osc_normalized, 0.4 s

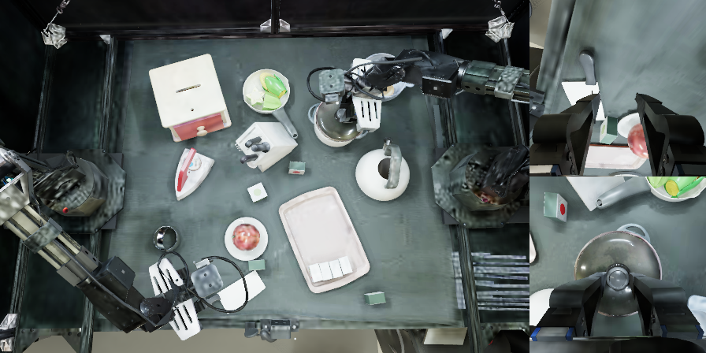R 155 -149 101, 0 34 -94, 100 1 0, 26. L -228 180 65, 16 -30 -94, 89 47 0, 35. Camera -196 25 925, 24 1 -97, -1 -100 -1

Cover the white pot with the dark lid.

[0.003, 0.003, -0.062, 0.000, 0.000, 0.000, 0.38, 0.000, 0.000, 0.000, 0.000, 0.000, 0.000, -0.13]
